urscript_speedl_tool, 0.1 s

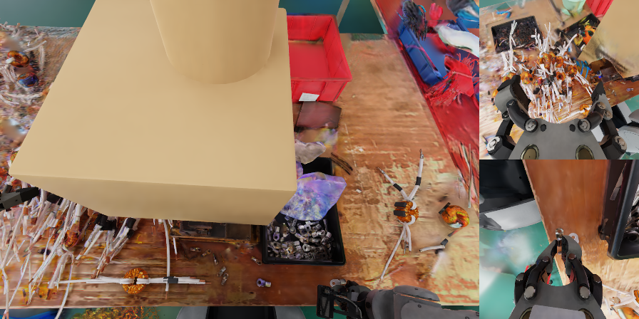R 287 762 -79, -25 97 5, 19 0 98, 8. L -424 409 154, 31 59 75, 93 -2 -37, 121. Camera 802, 1 91 42, 100 -1 0

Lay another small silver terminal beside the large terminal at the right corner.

speedl(in_tool([-0.043, -0.001, 0.041, 0.00, -0.03, -0.01]), a=5) # right
rq_move(255) # right
speedl(in_tool([0.000, 0.000, 0.000, 0.00, 0.00, 0.00]), a=5) # left
rq_move(0) # left
